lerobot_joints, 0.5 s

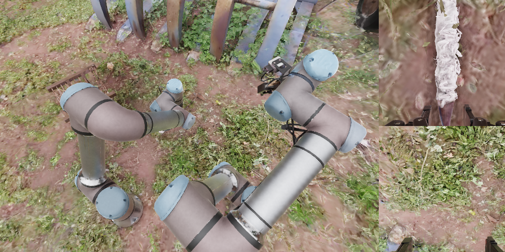R joints 44 -125 108 -92 -71 -40, 374 -359 444, 45 -1 -89, 4 100 1, 88. L joints 52 -65 111 -141 -84 5, 552 55 39, 14 3 -99, 66 74 11, 42. Camera -145 -40 1075, 51 2 -86, 0 -100 -2
{"right_j1.pos": 43.8, "right_j2.pos": -124.8, "right_j3.pos": 107.5, "right_j4.pos": -92.1, "right_j5.pos": -71.3, "right_j6.pos": -40.2, "right_grip.pos": 100, "left_j1.pos": 51.8, "left_j2.pos": -64.9, "left_j3.pos": 110.7, "left_j4.pos": -140.6, "left_j5.pos": -83.9, "left_j6.pos": 4.8, "left_grip.pos": 48}

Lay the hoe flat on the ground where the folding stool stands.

{"right_j1.pos": 43.8, "right_j2.pos": -124.8, "right_j3.pos": 107.5, "right_j4.pos": -92.1, "right_j5.pos": -71.3, "right_j6.pos": -40.2, "right_grip.pos": 100, "left_j1.pos": 51.9, "left_j2.pos": -64.7, "left_j3.pos": 111.5, "left_j4.pos": -141.6, "left_j5.pos": -83.9, "left_j6.pos": 5.0, "left_grip.pos": 48}
